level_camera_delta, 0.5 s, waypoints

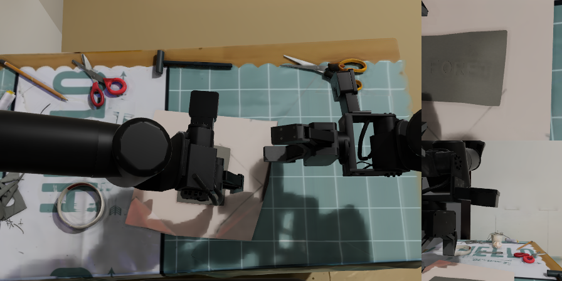R 66 712 194, -100 0 0, 0 100 0, 106. L -32 834 150, 0 100 0, 100 0 -9, 107. Camera 872, -2 96 27, 100 2 0

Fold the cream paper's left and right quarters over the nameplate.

R500500500500500500501 L408500538501512499500
